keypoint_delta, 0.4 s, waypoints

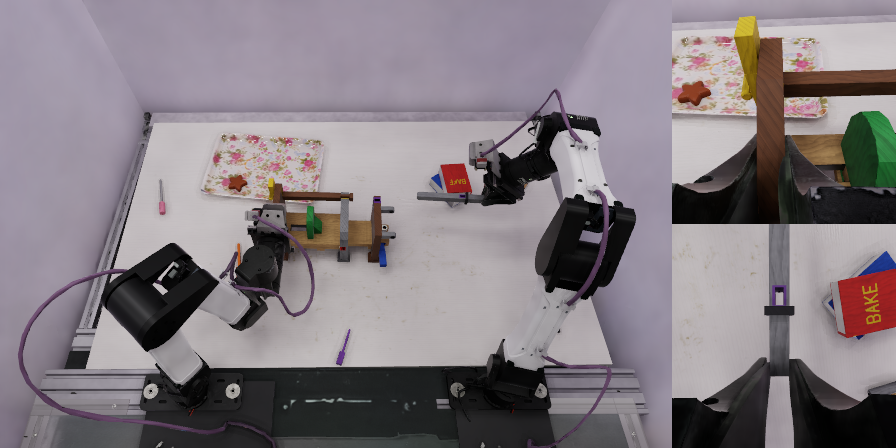R 332 804 571, -61 78 14, 14 -6 99, 13. L -123 827 535, 5 -2 100, 100 0 -5, 14. Camera 952, 0 85 53, 100 0 0

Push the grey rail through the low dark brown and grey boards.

R485539515481483492474486468 L500500500486500500514500499
